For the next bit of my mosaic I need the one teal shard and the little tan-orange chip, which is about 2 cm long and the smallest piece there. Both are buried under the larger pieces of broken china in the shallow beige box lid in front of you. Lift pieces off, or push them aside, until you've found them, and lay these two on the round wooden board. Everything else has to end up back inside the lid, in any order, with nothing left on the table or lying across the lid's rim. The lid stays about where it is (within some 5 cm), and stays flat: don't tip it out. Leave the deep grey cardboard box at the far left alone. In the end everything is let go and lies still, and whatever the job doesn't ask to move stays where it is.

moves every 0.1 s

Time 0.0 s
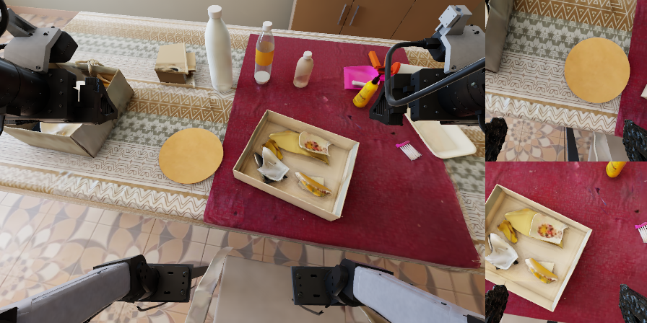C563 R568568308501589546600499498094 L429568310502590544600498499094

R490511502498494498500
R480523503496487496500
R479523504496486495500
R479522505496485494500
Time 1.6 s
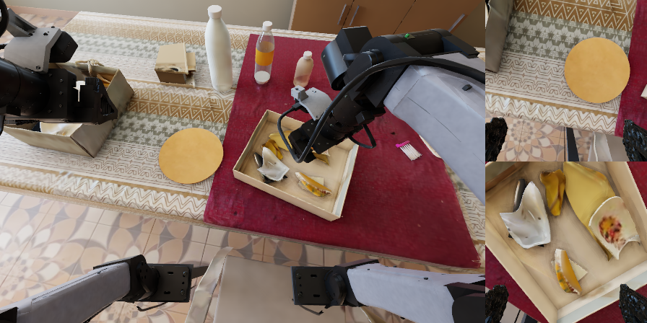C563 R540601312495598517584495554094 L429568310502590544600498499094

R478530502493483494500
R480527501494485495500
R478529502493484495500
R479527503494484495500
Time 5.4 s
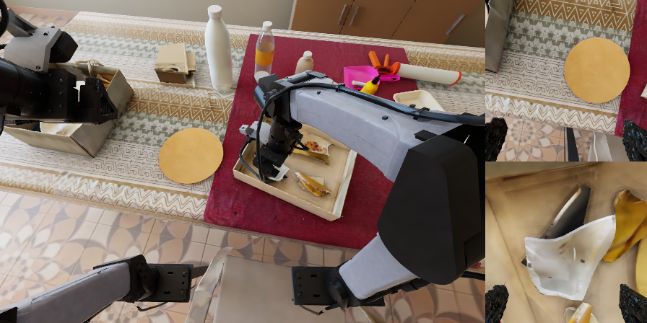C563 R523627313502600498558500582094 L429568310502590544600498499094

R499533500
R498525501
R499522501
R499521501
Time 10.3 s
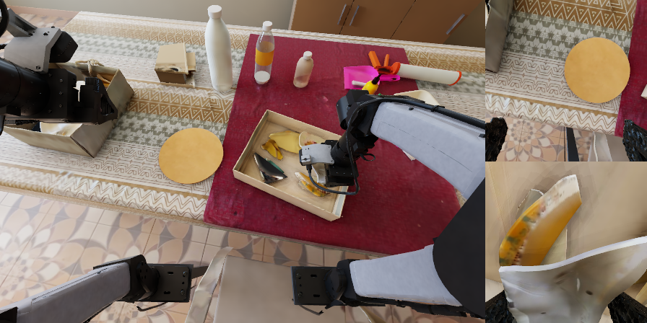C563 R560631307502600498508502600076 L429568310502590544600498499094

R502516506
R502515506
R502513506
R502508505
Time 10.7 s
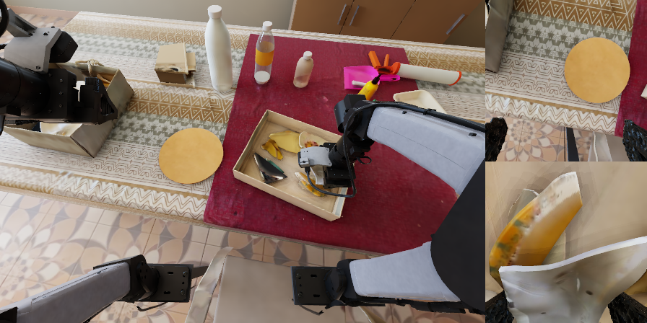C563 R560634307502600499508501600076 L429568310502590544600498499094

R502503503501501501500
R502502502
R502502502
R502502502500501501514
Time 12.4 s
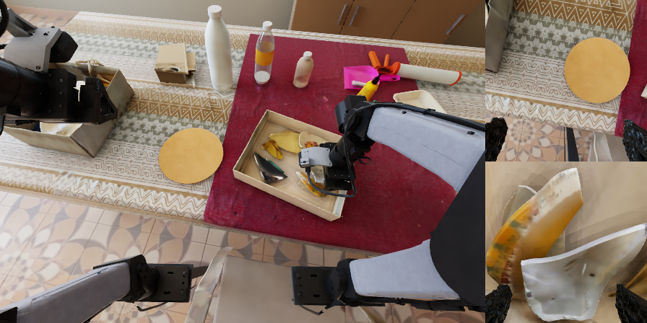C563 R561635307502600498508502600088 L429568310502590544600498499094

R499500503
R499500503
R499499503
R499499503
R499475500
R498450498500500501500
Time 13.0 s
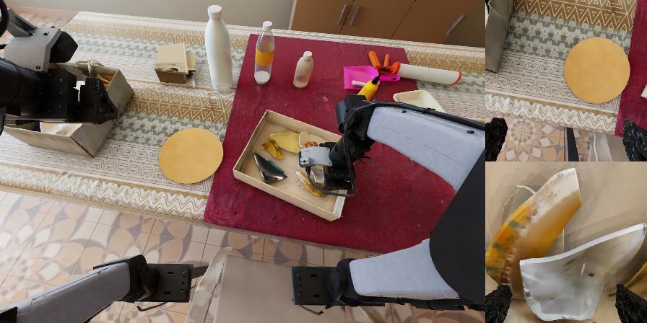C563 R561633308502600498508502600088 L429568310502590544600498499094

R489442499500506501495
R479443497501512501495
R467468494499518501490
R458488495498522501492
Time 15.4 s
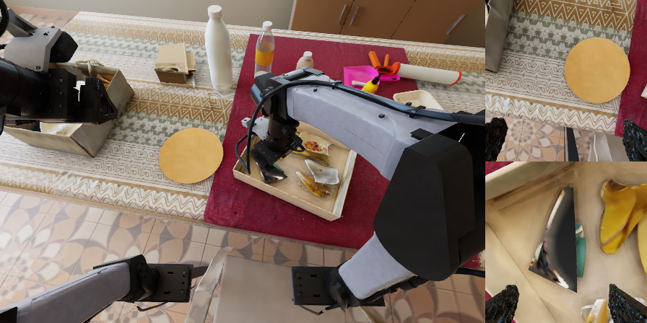C563 R521625313503600498575499566077 L429568310502590544600498499094

R494495498
R495495499
R495495499
R494495498
R494495499
R495495499
R495495499
R495495499
R495495499
R495495499
R495495499
R496495499
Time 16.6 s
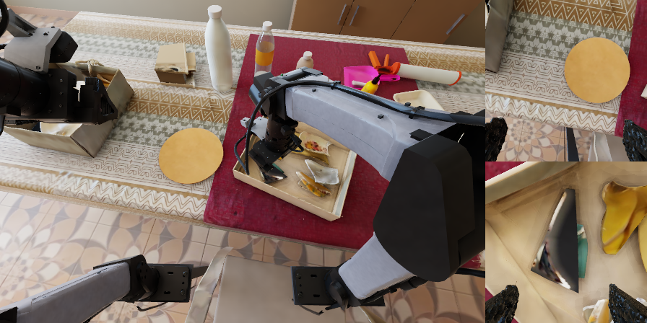C563 R520624313503600499576499565077 L429568310502590544600498499094

R497496499
R499497499
R500497499
R500497499
R500497499
R500497499
R500497499
R500497499
R500498499
R500498499
R500498499
R500498499
R498513501501502501500
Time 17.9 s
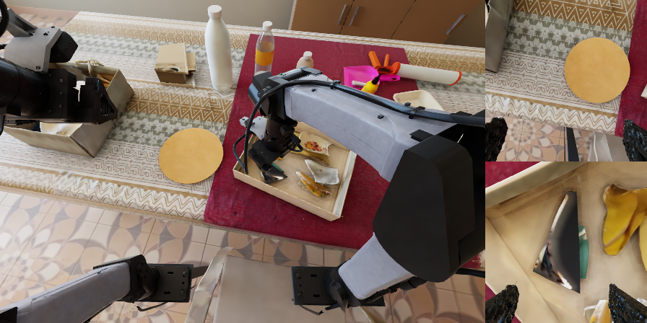C563 R520624313502600499576499565077 L429568310502590544600498499094

R497527504501504501500
R496536505502505501500
R498542504501505500500
R498543503500504500500
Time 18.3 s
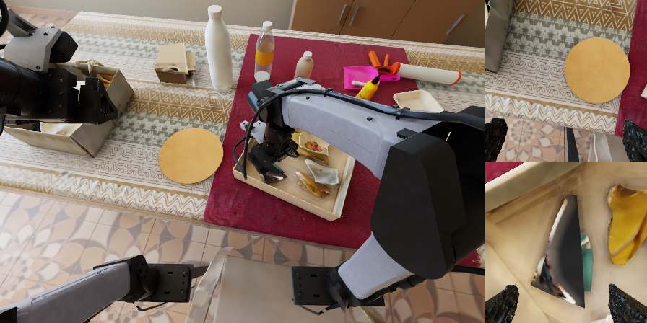C563 R519630313502600500579499562077 L429568310502590544600498499094

R499538503
R499533502
R500529502500500500500
R500528500
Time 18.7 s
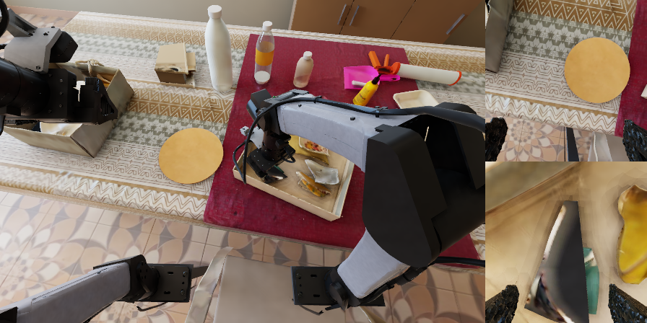C563 R519636314501600500579499561077 L429568310502590544600498499094

R501527499499498499500
R502525498
R502516497
R503508496
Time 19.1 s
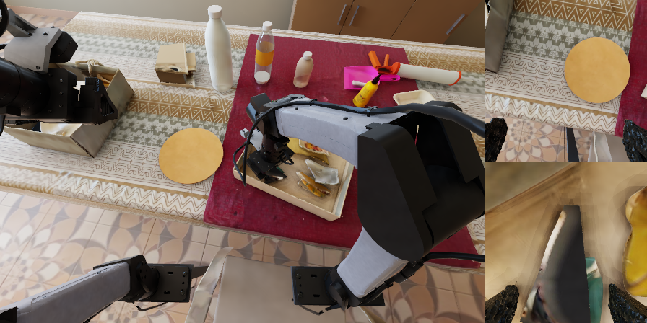C563 R519639314501600500579499561077 L429568310502590544600498499094

R503507495
R503507495
R503507495
R503507495
R504508496499499499495
R503507496499499499495
R503506497499499499490
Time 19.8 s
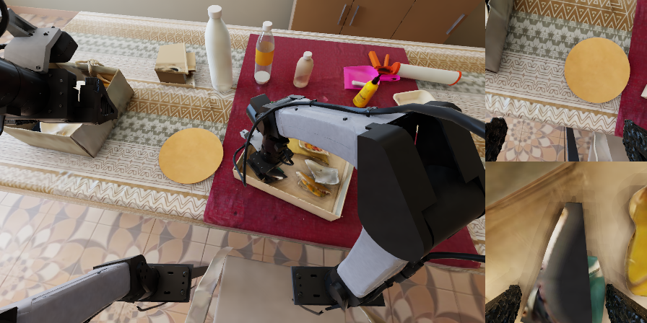C563 R519639314501600500579499561071 L429568310502590544600498499094

R503506497499499499490
R503506497499499499490
R503506498499499499490
R503506498499499499490
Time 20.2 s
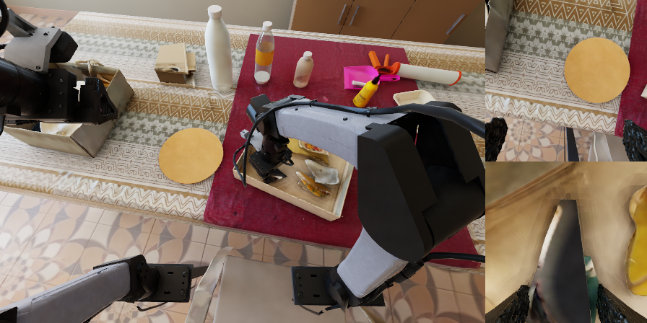C563 R519639313501600500579499561055 L429568310502590544600498499094

R503506498499499499490
R503506498499499499490
R503506498499499499490
R503506498499499499490
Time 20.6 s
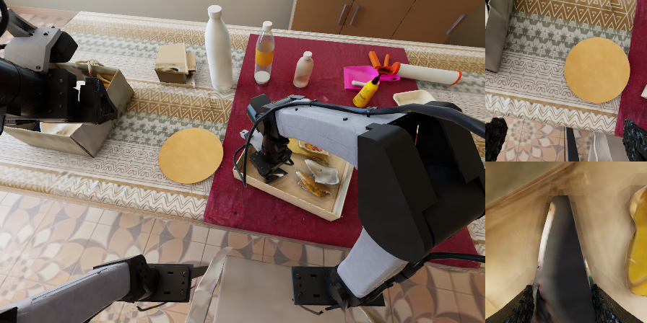C563 R519639313501600500579499561049 L429568310502590544600498499094

R503506498499499499495
R503506498499499499495
R502506498499499499495
R502506498499500499505
R503490496
R504474495
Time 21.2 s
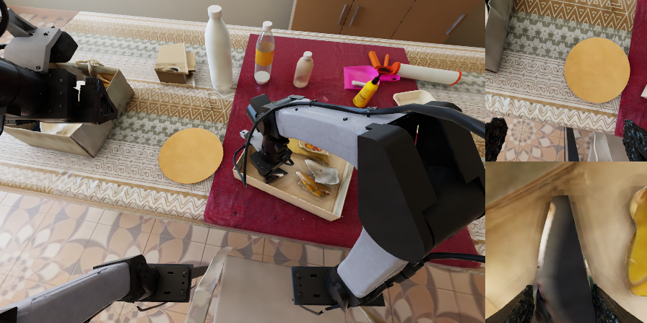C563 R519639313501600499579499561049 L429568310502590544600498499094

R507454494498499499500
R509434495
R521438500502497501500
R535454498502495501500
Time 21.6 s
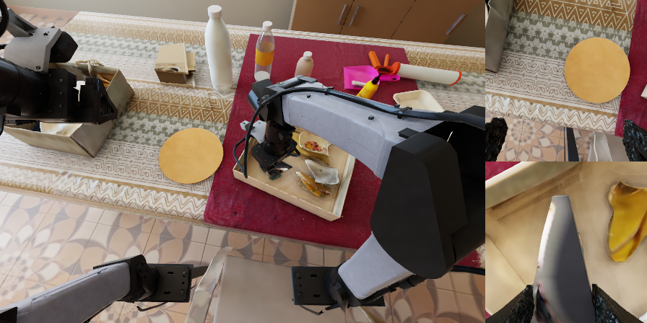C563 R521627313501600499577500563049 L429568310502590544600498499094

R548474493499495499500
R551487493499494499500
R549492494500493499500
R548491497502492500500
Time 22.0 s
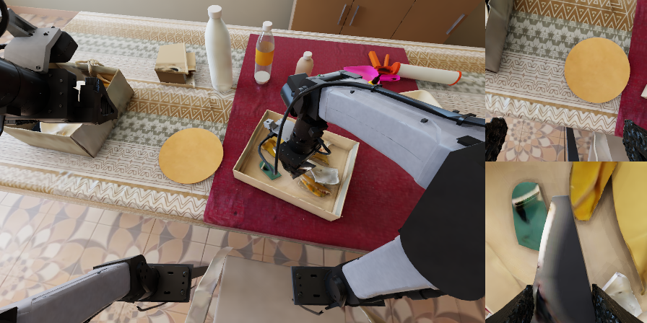C563 R536625311502600497576501565049 L429568310502590544600498499094

R547488499503492500500
R547489499504492500500
R547490499503492500500
R534490499503493500500
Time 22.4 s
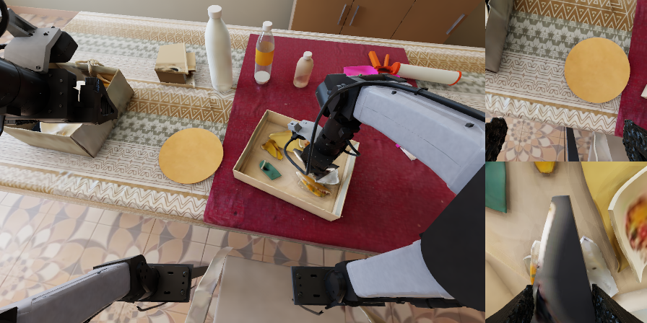C563 R551624310501600497573501568049 L429568310502590544600498499094

R525501502503494500500
R518509501503495499500
R517514503503496499500
R516511507504498500500
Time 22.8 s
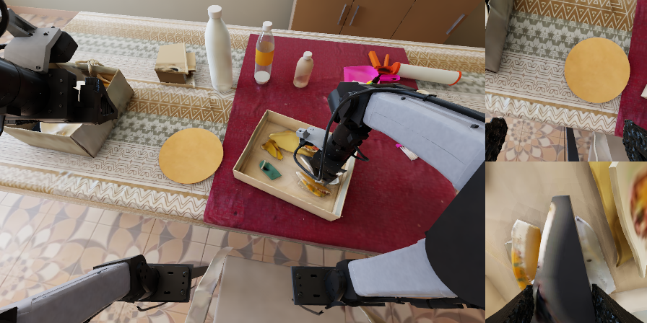C563 R556628308501600495570503571049 L429568310502590544600498499094

R512510510505499500500
R507511509504500499500
R504511507503501499500
R503511507
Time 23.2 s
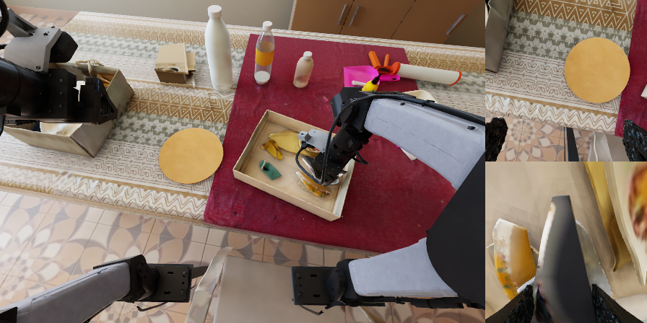C563 R558631308501600498569501572049 L429568310502590544600498499094

R503510507
R503510506
R503505505
R503500503
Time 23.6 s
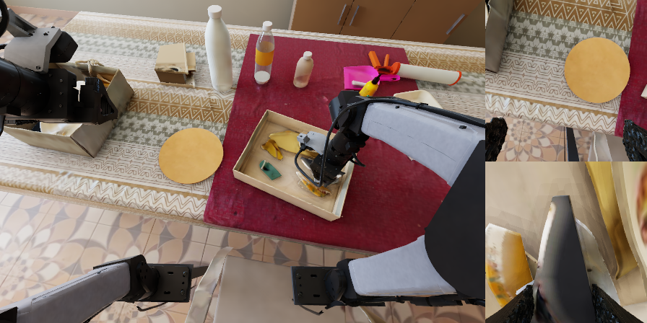C563 R558634309501600498569501572049 L429568310502590544600498499094

R503498503
R503498503
R503498503501501500514
R503498503501501500512
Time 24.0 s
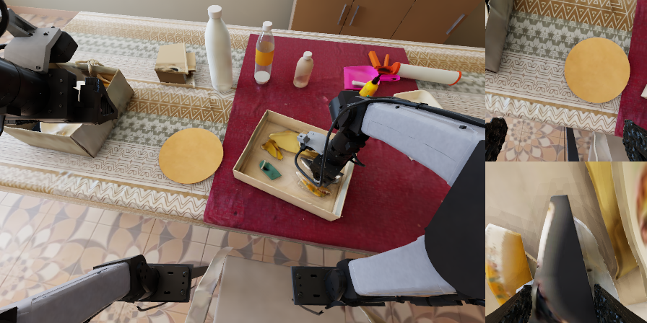C563 R558634309501600498569501572057 L429568310502590544600498499094

R503498503501501500507
R503498503
R503498503
R502498503
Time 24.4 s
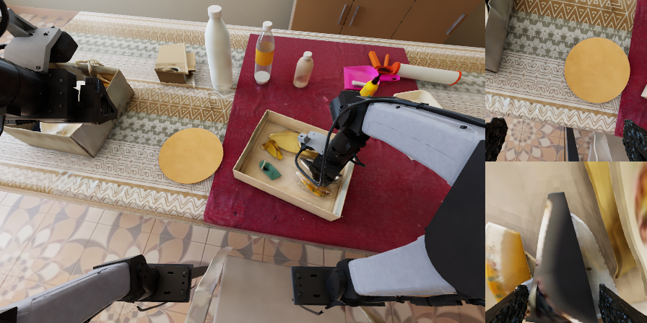C563 R558634309501600498570501572061 L429568310502590544600498499094

R502498503
R501498503
R501498503
R500498503
R500498503
R500498503
R500498503
R500498503
R500498503
R500476501500501500500
R499453498
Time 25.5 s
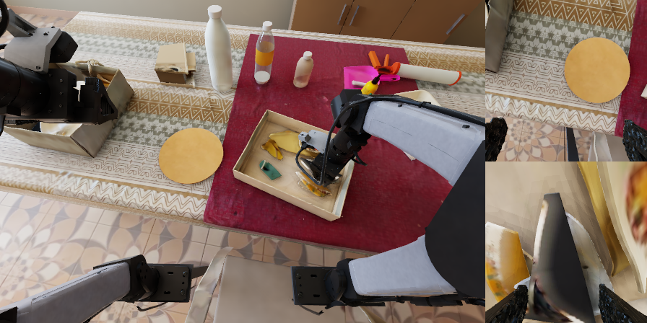C563 R559631310501600499570500571061 L429568310502590544600498499094

R485451498499502499500
R472460492497504499500
R471477486495504499500
R466492488495505499500
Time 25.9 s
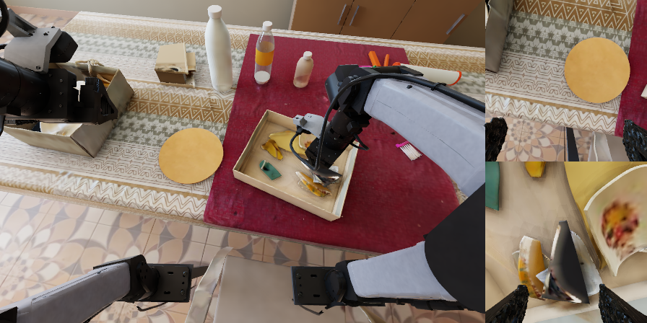C563 R551620313501600501570499572061 L429568310502590544600498499094

R465500493497507499500
R460503500499507499500
R457507502499507499500
R457509502499507499500
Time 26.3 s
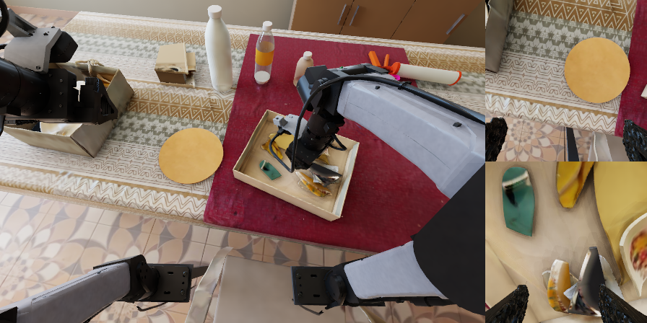C563 R539621312501600500571500570061 L429568310502590544600498499094

R460509503500507499500
R472505504501507500500
R477504505501507500500
R478504505501506500500
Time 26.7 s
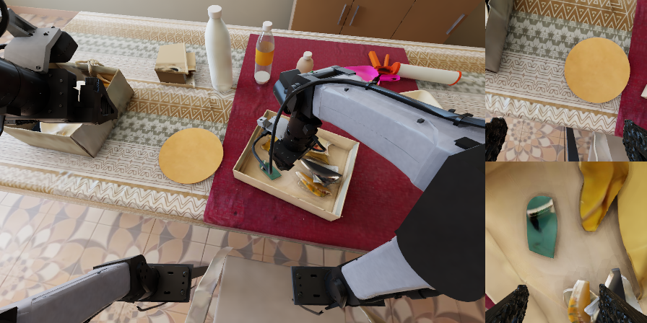C563 R530623312501600499574500568061 L429568310502590544600498499094

R476505505501505500500
R476505503501503500500
R481504503501504500500
R484503503501504500500
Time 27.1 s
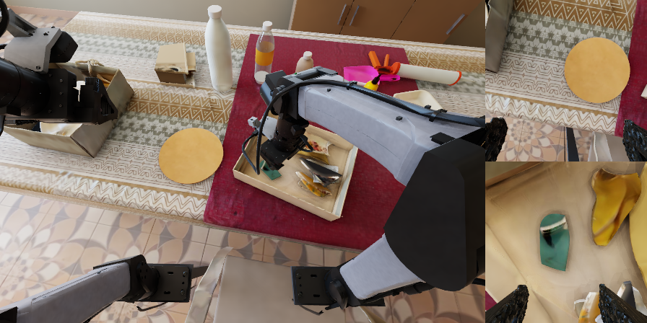C563 R525624313501600499575500566061 L429568310502590544600498499094

R485503503501503500500
R485504503
R487504503
R492502501500501499500
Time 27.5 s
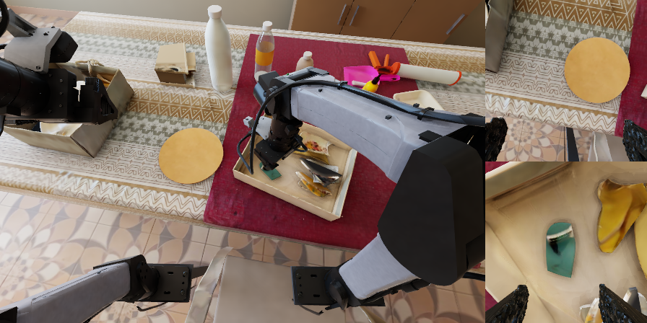C563 R522624313501600499575500566061 L429568310502590544600498499094

R496501498500500499500
R497501498
R497501498
R497501498
R497501498
R497501498
R497501498
R497501498
